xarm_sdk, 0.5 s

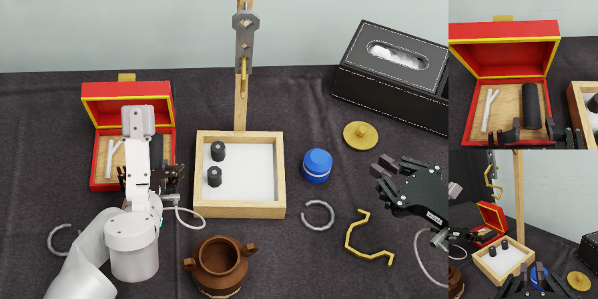R 498 -198 190, 73 67 -14, 68 -73 0, 13. L 584 136 49, 82 3 -57, 4 -100 0, 38. Camera 89 13 838, 56 0 -83, 1 -100 0
right.set_servo_cartesian([497.6, -198.4, 189.6, 179.6, -81.9, 43.2])
right.set_gripper_position(148)
left.set_servo_cartesian([583.7, 136.2, 49.3, 179.7, -55.6, 2.8])
left.set_gripper_position(441)

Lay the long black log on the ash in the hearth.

right.set_servo_cartesian([497.6, -198.4, 189.5, 179.5, -81.9, 43.2])
right.set_gripper_position(153)
left.set_servo_cartesian([615.3, 136.3, 29.0, 179.7, -56.0, 3.2])
left.set_gripper_position(450)
